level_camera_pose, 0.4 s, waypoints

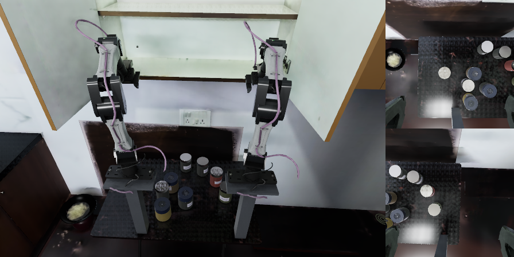R 300 439 909, 1 89 45, 100 0 -1, 90. L -302 432 938, 4 87 48, 100 -2 -3, 90. Camera 1141, 0 58 81, 100 0 0
R575610477501589545600500499090 L424608485504587548600498497090

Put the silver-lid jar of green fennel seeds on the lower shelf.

R573616478494587549600504506090
